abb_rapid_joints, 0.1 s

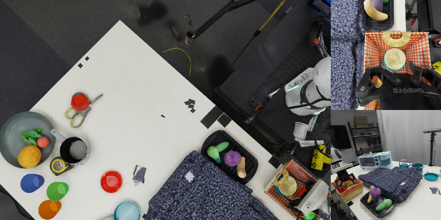R joints 22 18 17 -143 -37 137 -18, 325 204 63, 0 -42 -91, -100 0 0, 88. Camera 551 -309 1215, -10 -9 -99, -67 74 0
MoveAbsJ [22.2,17.7,16.8,-142.7,-37.4,137.4,-17.7], vmax, fine, tool0;
g_MoveTo 88.1;

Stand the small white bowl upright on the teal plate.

MoveAbsJ [22.3,11.7,19.3,-142.9,-31.9,131.7,-22.0], vmax, fine, tool0;
g_MoveTo 88.6;
